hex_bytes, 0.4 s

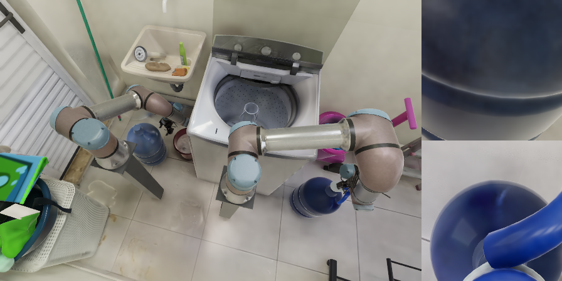R 797 1208 294, 0 100 1, -100 1 -9, 67. L -422 1576 875, -52 80 -31, -67 -16 72, 87. Camera 1788, 0 89 45, 100 0 0

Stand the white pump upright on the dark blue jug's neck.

7FC8018197F58127FFB2C80080080080080080000A
